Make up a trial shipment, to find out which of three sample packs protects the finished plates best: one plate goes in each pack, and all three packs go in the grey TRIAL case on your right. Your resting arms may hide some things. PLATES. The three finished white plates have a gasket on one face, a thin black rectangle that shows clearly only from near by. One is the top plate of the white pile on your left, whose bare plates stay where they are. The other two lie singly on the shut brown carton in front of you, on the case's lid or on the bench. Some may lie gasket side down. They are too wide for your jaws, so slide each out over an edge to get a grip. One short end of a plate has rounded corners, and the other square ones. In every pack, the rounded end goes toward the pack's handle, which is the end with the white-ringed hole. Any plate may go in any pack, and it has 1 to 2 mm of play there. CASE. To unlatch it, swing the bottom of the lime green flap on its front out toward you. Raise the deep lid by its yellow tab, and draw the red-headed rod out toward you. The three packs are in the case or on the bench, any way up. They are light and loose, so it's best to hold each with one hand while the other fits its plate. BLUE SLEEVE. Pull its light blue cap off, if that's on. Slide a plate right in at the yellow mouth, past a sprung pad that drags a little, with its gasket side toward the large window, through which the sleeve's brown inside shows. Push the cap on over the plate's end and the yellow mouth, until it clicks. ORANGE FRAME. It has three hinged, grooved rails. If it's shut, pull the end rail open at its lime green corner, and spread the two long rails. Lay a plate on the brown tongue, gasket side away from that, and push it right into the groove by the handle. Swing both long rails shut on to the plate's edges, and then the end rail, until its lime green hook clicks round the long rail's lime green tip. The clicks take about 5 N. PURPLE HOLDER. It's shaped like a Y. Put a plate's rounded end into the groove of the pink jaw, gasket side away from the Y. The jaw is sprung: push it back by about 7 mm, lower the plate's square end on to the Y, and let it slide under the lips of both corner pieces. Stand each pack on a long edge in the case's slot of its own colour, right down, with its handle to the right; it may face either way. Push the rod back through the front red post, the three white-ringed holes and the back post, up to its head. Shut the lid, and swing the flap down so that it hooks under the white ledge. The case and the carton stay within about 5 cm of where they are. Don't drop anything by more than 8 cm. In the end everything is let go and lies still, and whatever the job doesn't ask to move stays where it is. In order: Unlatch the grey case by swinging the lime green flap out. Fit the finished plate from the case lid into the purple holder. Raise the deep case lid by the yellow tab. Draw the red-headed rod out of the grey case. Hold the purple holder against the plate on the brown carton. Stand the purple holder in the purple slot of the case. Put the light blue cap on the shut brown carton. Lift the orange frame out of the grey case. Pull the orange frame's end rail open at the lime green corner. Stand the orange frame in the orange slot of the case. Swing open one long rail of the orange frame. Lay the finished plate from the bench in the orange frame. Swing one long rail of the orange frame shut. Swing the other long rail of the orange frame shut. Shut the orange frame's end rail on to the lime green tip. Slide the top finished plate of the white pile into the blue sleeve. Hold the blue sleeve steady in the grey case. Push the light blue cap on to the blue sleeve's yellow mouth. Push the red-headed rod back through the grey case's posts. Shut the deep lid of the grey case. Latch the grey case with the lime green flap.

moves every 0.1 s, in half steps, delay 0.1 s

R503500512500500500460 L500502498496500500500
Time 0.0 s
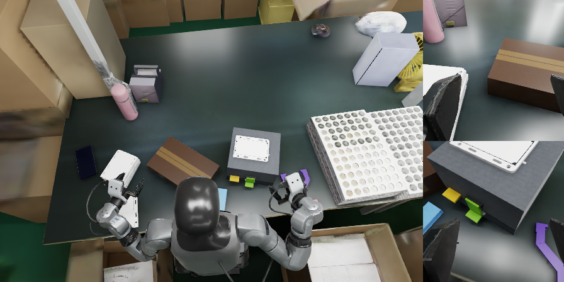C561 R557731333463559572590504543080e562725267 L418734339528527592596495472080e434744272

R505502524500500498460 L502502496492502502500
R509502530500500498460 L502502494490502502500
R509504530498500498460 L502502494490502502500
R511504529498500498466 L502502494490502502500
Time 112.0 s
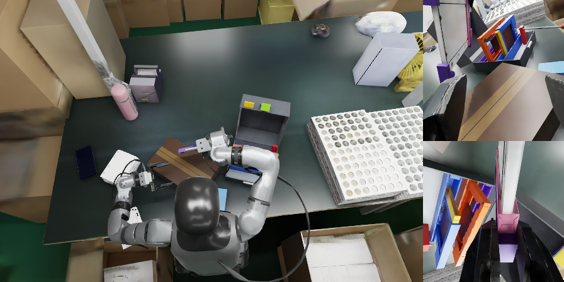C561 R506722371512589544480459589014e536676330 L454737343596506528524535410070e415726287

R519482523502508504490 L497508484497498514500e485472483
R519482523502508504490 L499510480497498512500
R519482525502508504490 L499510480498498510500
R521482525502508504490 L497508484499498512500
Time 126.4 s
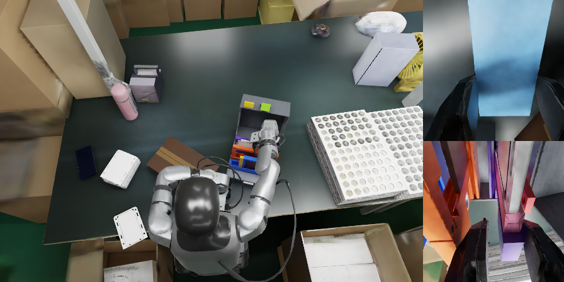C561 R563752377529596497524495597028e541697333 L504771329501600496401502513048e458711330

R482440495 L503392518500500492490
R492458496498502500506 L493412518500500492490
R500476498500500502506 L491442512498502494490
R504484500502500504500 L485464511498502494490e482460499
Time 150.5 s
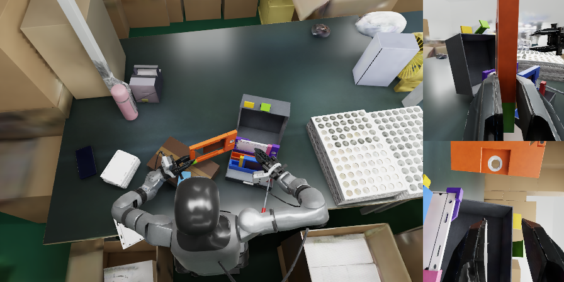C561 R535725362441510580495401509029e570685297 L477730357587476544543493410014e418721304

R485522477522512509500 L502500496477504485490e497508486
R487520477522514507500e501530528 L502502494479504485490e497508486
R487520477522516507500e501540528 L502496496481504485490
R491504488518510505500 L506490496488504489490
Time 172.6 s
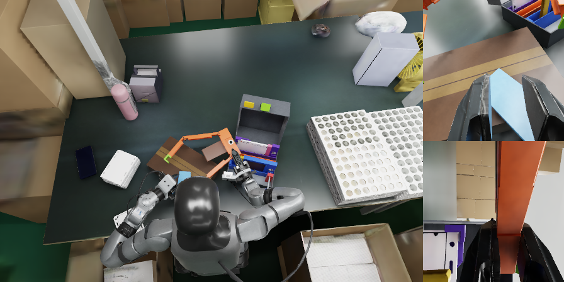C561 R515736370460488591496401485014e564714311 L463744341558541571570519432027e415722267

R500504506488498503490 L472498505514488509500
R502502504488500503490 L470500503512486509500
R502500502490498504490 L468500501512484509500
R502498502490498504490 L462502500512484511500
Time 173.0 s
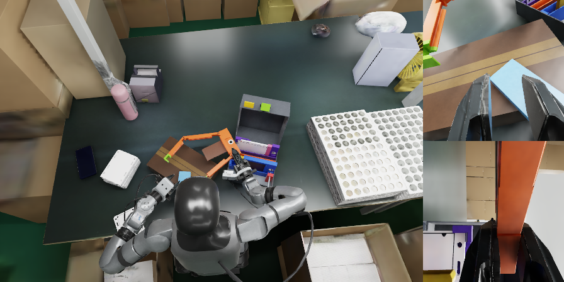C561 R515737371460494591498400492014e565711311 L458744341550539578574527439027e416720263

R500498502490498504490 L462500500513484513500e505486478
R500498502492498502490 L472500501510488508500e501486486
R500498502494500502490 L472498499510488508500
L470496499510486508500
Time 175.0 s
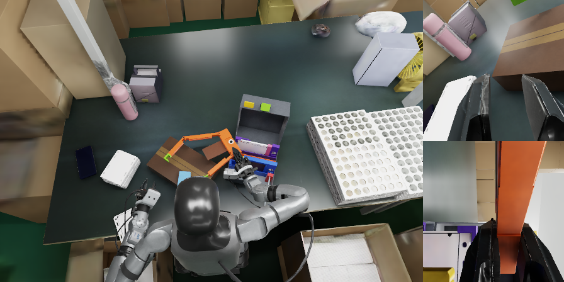C561 R516737371458501591500400501014e566708311 L432742336502522597582555485027e425717247

L466490488508482508500
L474492491506486506500
L472494489504486506500
L471492485506484506500
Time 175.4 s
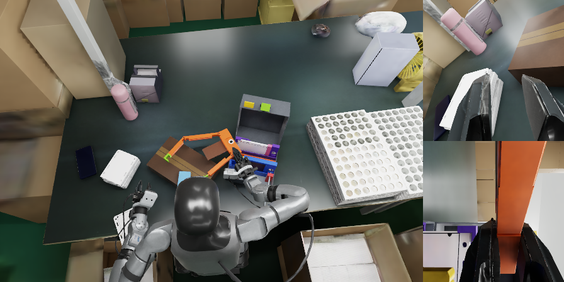C561 R516737371458501591500400501014e566708311 L427740335492518598581559496027e427717245

L467492482506482508500
L467490484506482508500
L475492487504486508500
L473492485504484508500
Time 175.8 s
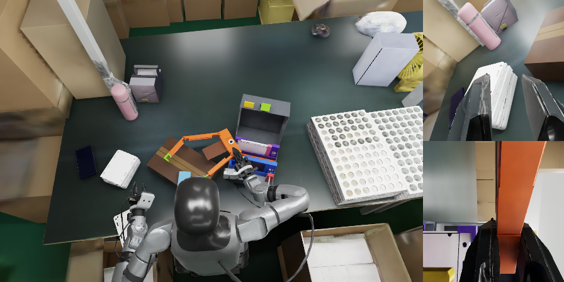C561 R516737371458501591500400501014e566708311 L422738333482513598579562506027e429717243

L473492483504482508500
L471490481504482508500e506488490
L469490481504482508500e506488490
L475490483504486506500
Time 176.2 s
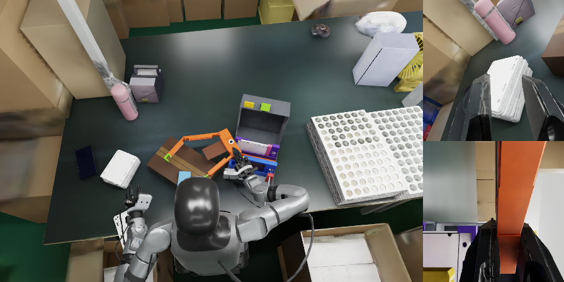C561 R516737371458501591500400501014e566708311 L417737330472510596575564515027e431717242

L475490481504484506500
L475490479502482508500
L473490477502480508500
L471490475502480508500
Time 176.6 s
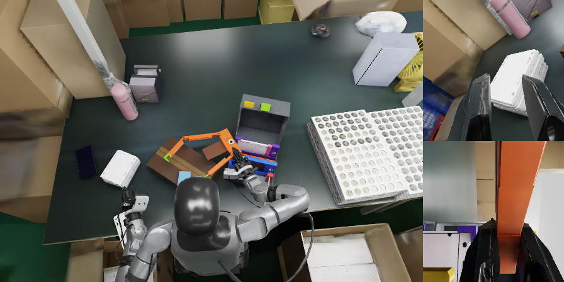C561 R516737371458501591500400501014e566708311 L413735328463506593571566524027e432716241

L477492479500484508500
L479494477500484508500
L479494473500484510500
L475496469498480510500
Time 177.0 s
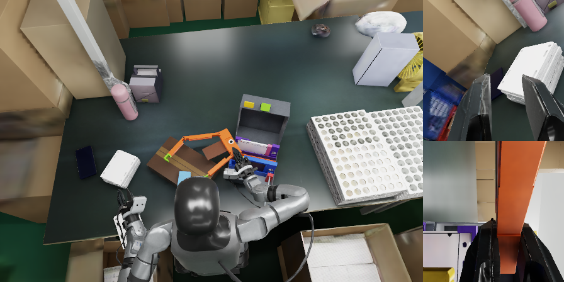C561 R516737371458501591500400501014e566708311 L409733324453503588565568532027e435716239

L477496469498480510500
L481496475498484508500
L485500471496486508500
L487504467494486510500
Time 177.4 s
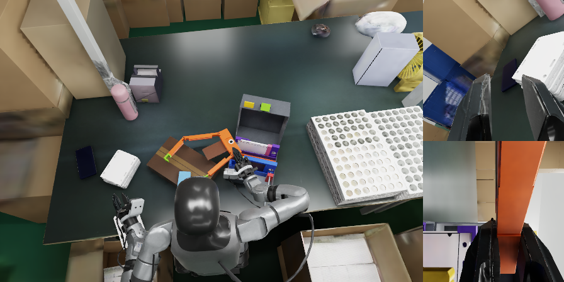C561 R516737371458501591500400501014e566708311 L406732320444501583559571539027e437715238

L488506463493484512500
L488508463493484512500
L489510467494484510500
L491516468492488510500
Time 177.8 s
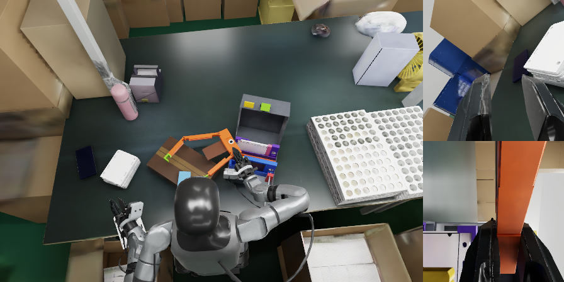C561 R516737371458501591500400501014e566708311 L404733315437498578551575543027e440714236

L498520466490490510500
L500522464490490510500
L502522466490490510500
L502522466490492510500
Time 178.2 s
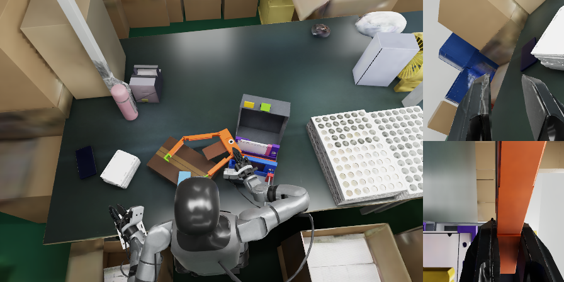C561 R516737371458501591500400501014e566708311 L403735310432498573544579543027e443714235

L501522468488492509500
L505524468488494509500
L507526470488494509500
L509530468488496509500
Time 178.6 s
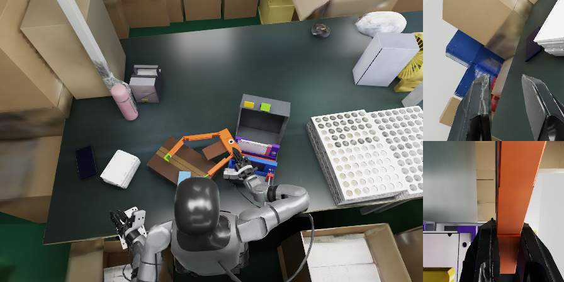C561 R516737371458501591500400501014e566708311 L403738305429497571537583541027e445713234

L509530472488496509500
L509530470488496509500
L509530470488496509500
L511530470488496507500
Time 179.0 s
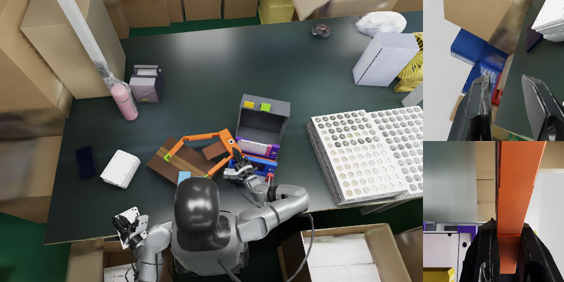C561 R516737371458501591500400501014e566708311 L404743301428497569531588537027e447714234

L509522478492498506500
L511522480492500506500
L511526480490500506500
L513530477488500507500
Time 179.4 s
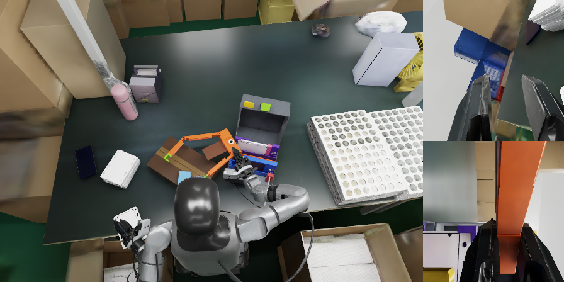C561 R516737371458501591500400501014e566708311 L405746298427497568527590533027e448715234

L515532475488500507500
L515532473488500507500
L515532473488500505500
L515532475488500505500
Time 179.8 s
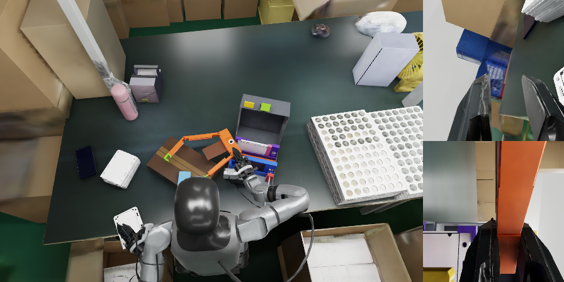C561 R516737371458501591500400501014e566708311 L407751295427496568522593529027e449716234

L513524481492500504500
L513524481492500504500
L515528479490500506500
L517534477488500507500
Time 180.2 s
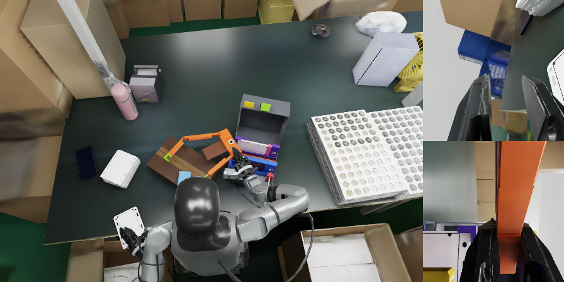C561 R516737371458501591500400501014e566708311 L408754293427496568519595526027e449718235

L517534475488500507500
L517534473486502505500
L517534473486502505500
L515528477490502504500
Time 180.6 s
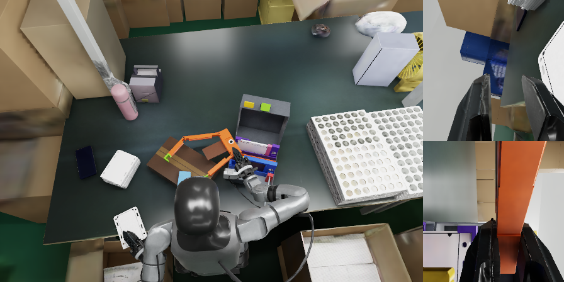C561 R516737371458501591500400501014e566708311 L410760290428496569514597520027e450720236

L517528479490502504500
L517530479490502506500
L519534477488502505500
L519536475486502505500
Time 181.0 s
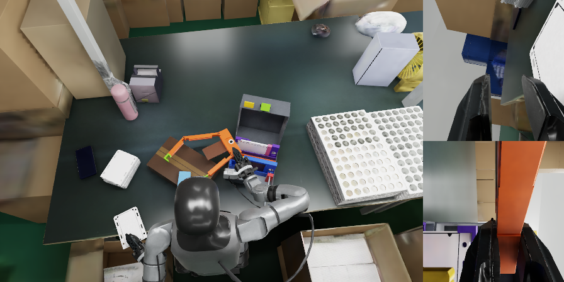C561 R516737371458501591500400501014e566708311 L411763288428495570511598518027e451722237

L519534475486502505500
L515524479490502504500
L515522481490502502500
L515522481490502502500
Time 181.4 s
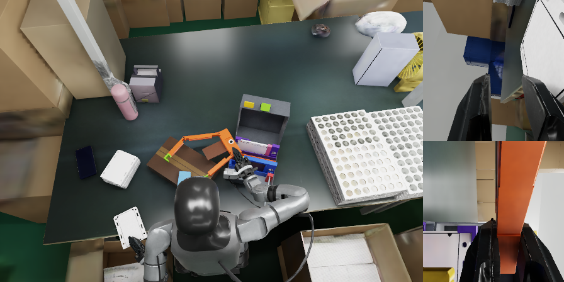C561 R516737371458501591500400501014e566708311 L413767286429495570507599514027e451725238

L517526481490502502500
L517524479490502502500e518508503
L517524479490502502500e518506503
L515520481492504502500
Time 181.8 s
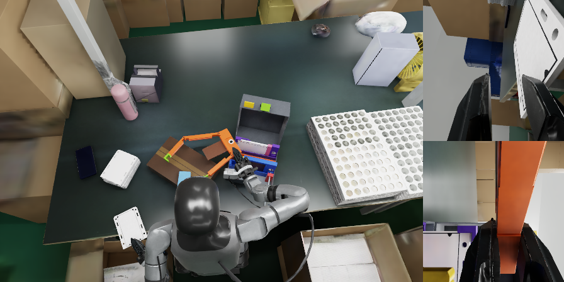C561 R516737371458501591500400501014e566708311 L415770285430496571505599511027e452727239

L511518482492504502500
L511518482492502502500
L511516482492502502500
L511514482492500500500
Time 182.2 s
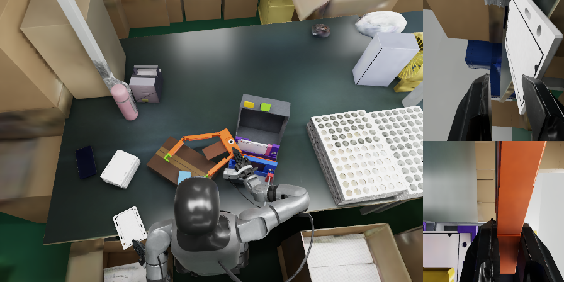C561 R516737371458501591500400501014e566708311 L415772284431495572503600509027e453728240

L513514483492500500500e516500499
L513514485492500500500e518502501
L511516484492502500500
L509516484490504500500
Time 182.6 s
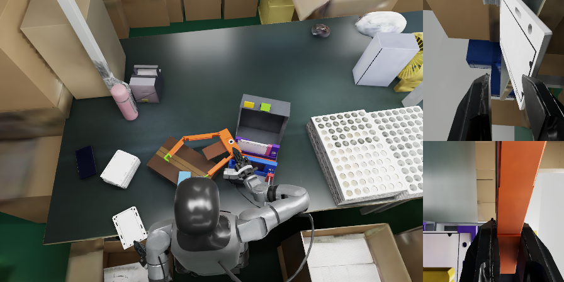C561 R516737371458501591500400501014e566708311 L416774283430495572501600508027e455730241

L511516484492502500500
L511514484492502500500
L511514482492502500500
L511516482492502500500
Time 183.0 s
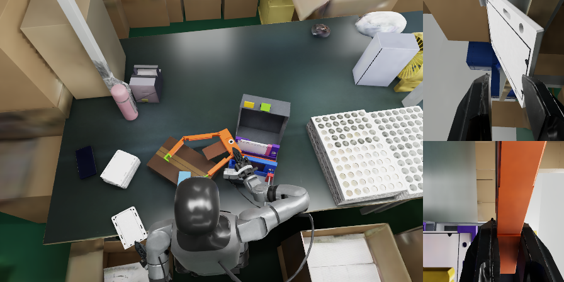C561 R516737371458501591500400501014e566708311 L417775283431495573500600507027e455731242

L513516483492502500500e516504503
L511514484492500500500e518502501
L509508484492500500500
L505508488494502498500
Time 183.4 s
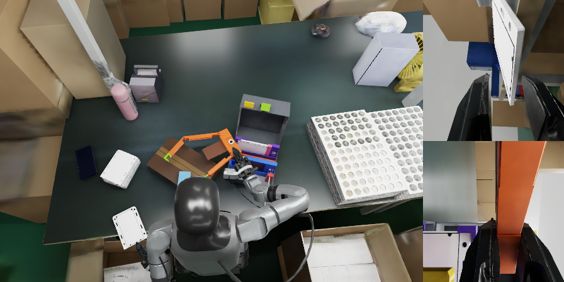C561 R516737371458501591500400501014e566708311 L418777282431495573499600506027e456732243

L507508488494502496500
L509508486494500496500
L507506486494500498500
L506504490
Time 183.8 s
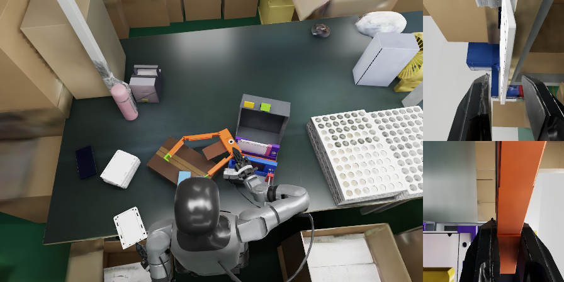C561 R516737371458501591500400501014e566708311 L418777282432496573499600505027e456732242

L506504494
L504502496
hold
hold
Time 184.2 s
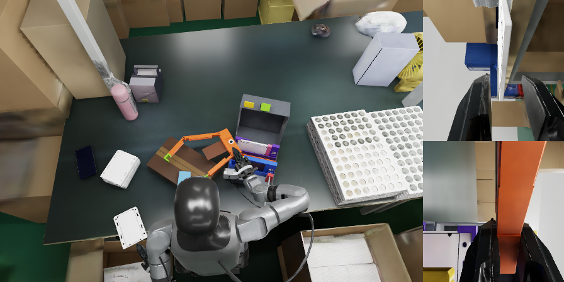C561 R516737371458501591500400501014e566708311 L418777281432498573500600503027e457731242

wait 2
L488500509
L479498517500498502500
L477496517
L475496517
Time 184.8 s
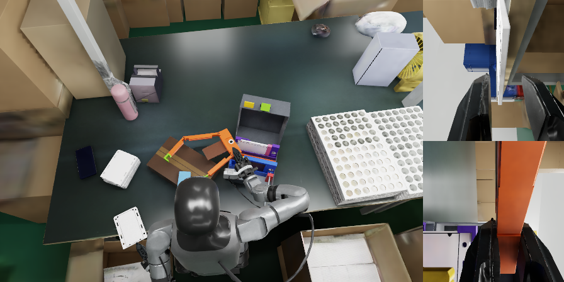C561 R516737371458501591500400501014e566708311 L417778282432499573500600502027e456731242

L477496517
L479496517
L481496515
L485496511
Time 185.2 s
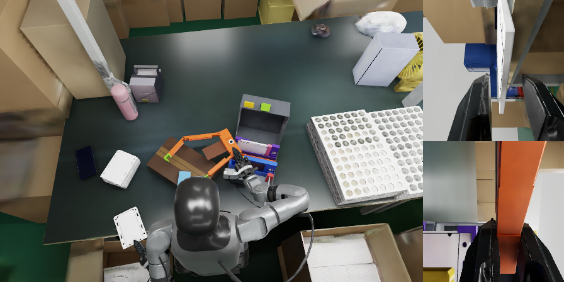C561 R516737371458501591500400501014e566708311 L415778285432499573500600502027e455732243

L485496511
L483496513
L485496511
L488496507502498502473
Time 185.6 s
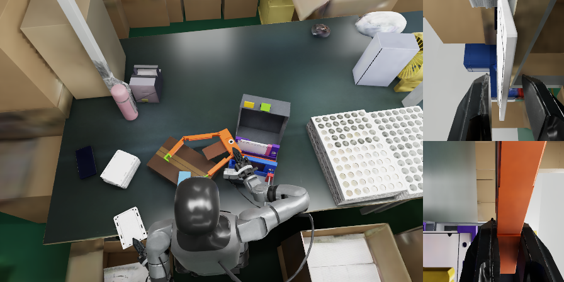C561 R516737371458501591500400501014e566708311 L413778286432499573500600502027e455732243

L490496506502498502473
L492496506502498502487
L492498504
L492498504
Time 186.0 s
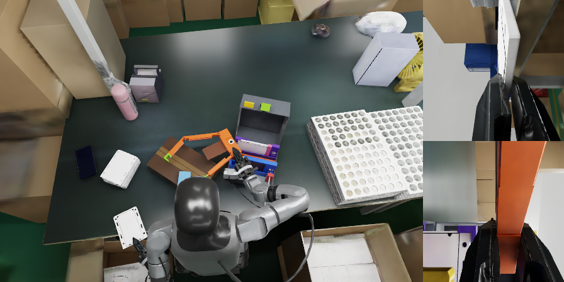C561 R516737371458501591500400501014e566708311 L413777287431498573500600502005e454733243

L494498502
L496498502
hold
hold
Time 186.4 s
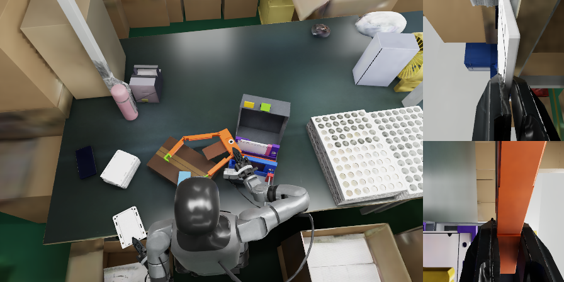C561 R516737371458501591500400501014e566708311 L412777287431498572499600502005e454733243

hold
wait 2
L500478500
L500456500
L510452504500510498496
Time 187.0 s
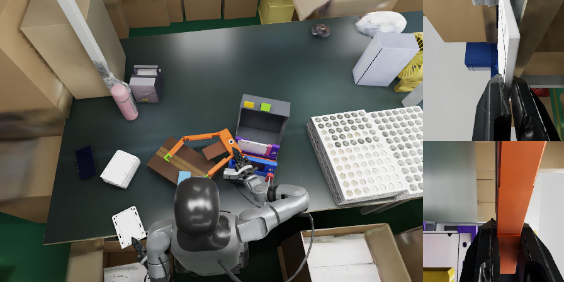C561 R516737371458501591500400501014e566708311 L411774287431498572499600502005e454731242

L519460513502520498496
L531464519500534496496
L541462522500542496496
L545456522500546494496
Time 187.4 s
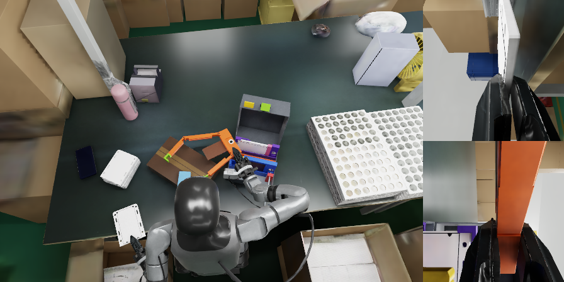C561 R516737371458501591500400501014e566708311 L414768288440499580500600502005e453724238

L549454524502548494496
L549450526504548492496
L549448526504546492496
L551444526504546492496
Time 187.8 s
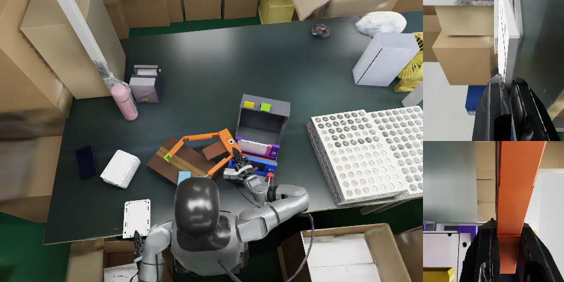C561 R516737371458501591500400501014e566708311 L421760292465500594503600501005e447716235

L549442526506544492496
L549440530508544492496
L549438532508544492496
L551436534508544492496
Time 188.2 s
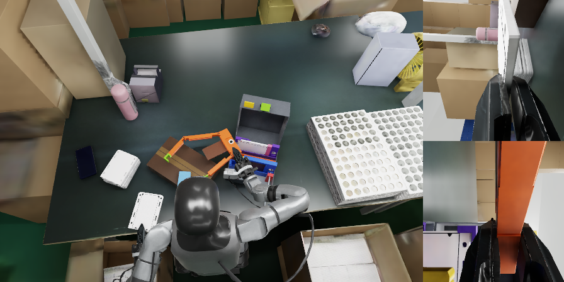C561 R516737371458501591500400501014e566708311 L428750297492498600508600503005e440707235

L550434536510544492496
L552432542510544490496
L552430546512544491496
L554428552514540491496
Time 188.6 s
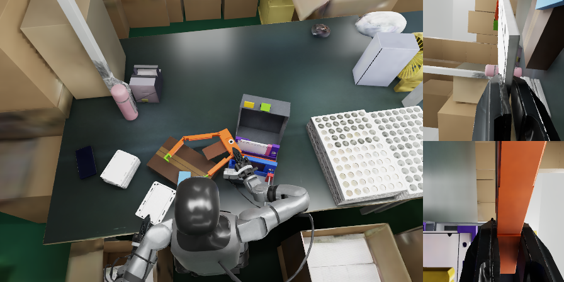C561 R516737371458501591500400501014e566708311 L437739304520493598513599505005e433701238

L556428557514540491496
L561426569516540493496
L565426579516540493496
L557440577516530497496
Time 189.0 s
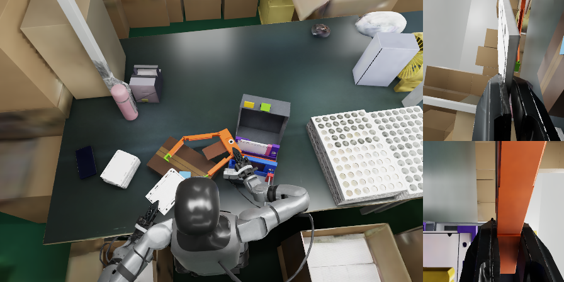C561 R516737371458501591500400501014e566708311 L448727315545483588518598509005e424699244

L547454570512524499496
L537466564510516500496
L537478564506514502496
L539486566502512504496
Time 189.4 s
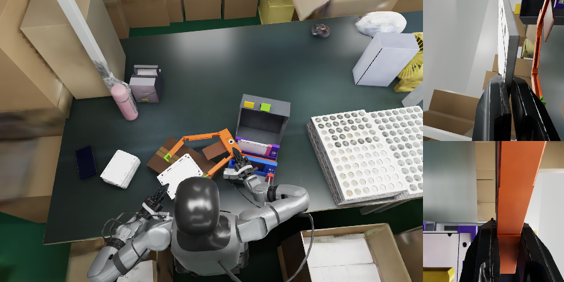C561 R516737371458501591500400501014e566708311 L457719327559477577520597514005e416704256

L535498564500508506496
L529504559498506506496e483526567
L524512555496504506496e489528556
L520518551494502508496
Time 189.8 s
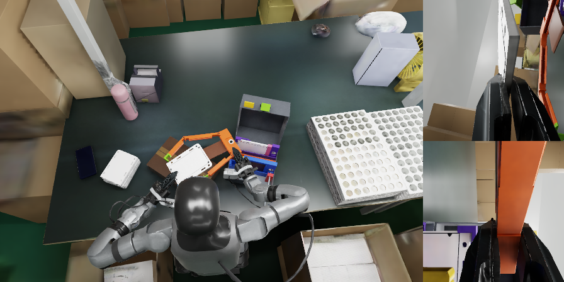C561 R516737371458501591500400501014e566708311 L464718338566478572517597515005e411709269

L522526549490504510496
L522528549489502512496
L522528551489502512496
L520530545489502512496
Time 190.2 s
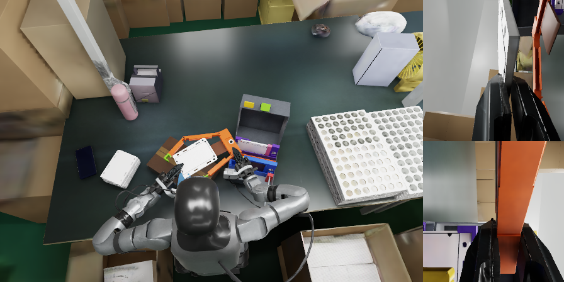C561 R516737371458501591500400501014e566708311 L468721347569485571512599510005e411714278

L516528539491502512496
L513520531494502510496
L511512525498502508496
L509506522500502506496
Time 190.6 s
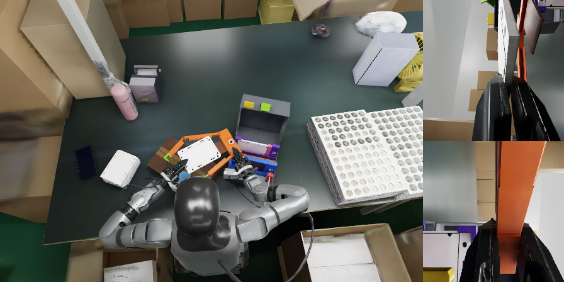C561 R516737371458501591500400501014e566708311 L471727353570494571506600503005e412720283

L509502520500500504496
L507498518502500504496
L507494516502500504496
L505494518
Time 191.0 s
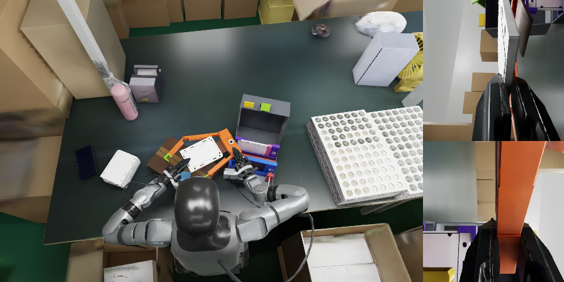C561 R516737371458501591500400501014e566708311 L473730355571498570504600499005e413722286

L505492518504500504496
L503490516
L502486510
L500482508506500500496
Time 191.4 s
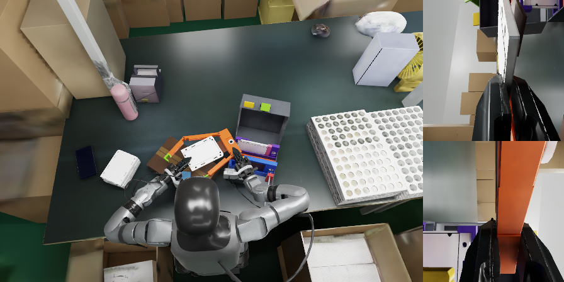C561 R516737371458501591500400501014e566708311 L474731357571501570501600497005e414723287

L500480508506500500496
L500480508506500500496
L502480508508500498496
L500482506506500498496
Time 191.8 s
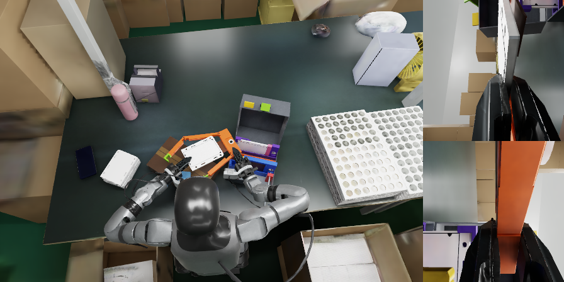C561 R516737371458501591500400501014e566708311 L474731357571501570501600498005e414723288

L500488504
L500492502
L500496502
hold
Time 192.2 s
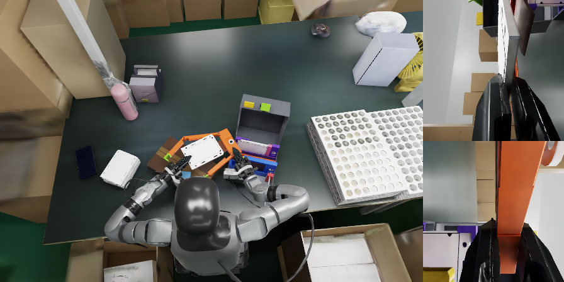C561 R516737371458501591500400501014e566708311 L474730358571499570501600500005e414723288

hold
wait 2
L500512498
L500524496
L500534496500502500496
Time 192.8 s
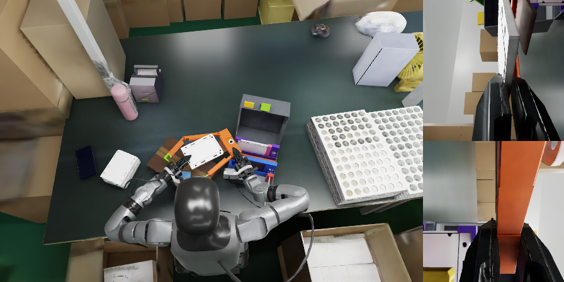C561 R516737371458501591500400501014e566708311 L474730358571498570502600500005e414723288

L502540494
L502534494
L504526496
L506518496
